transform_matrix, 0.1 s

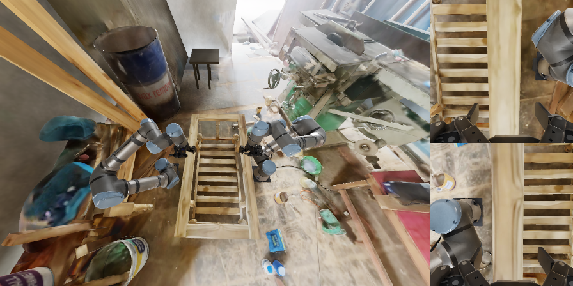R 41 -246 568, -5 -1 -100, -1 100 -1, 87. L 33 201 570, 2 -3 -100, 0 100 -3, 88. Camera -329 -19 1390, 49 2 -87, 3 -100 -1
right matrix: -0.999 -0.012 -0.053 0.041 -0.012 1.000 -0.008 -0.246 0.053 -0.007 -0.999 0.568; gripper: 0.087
left matrix: -1.000 -0.005 0.015 0.033 -0.005 1.000 -0.030 0.201 -0.015 -0.030 -0.999 0.570; gripper: 0.088

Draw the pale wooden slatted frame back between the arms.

right matrix: -0.998 -0.012 -0.053 0.053 -0.012 1.000 -0.009 -0.248 0.053 -0.008 -0.999 0.587; gripper: 0.088
left matrix: -1.000 -0.005 0.013 0.045 -0.006 0.999 -0.031 0.204 -0.012 -0.031 -0.999 0.588
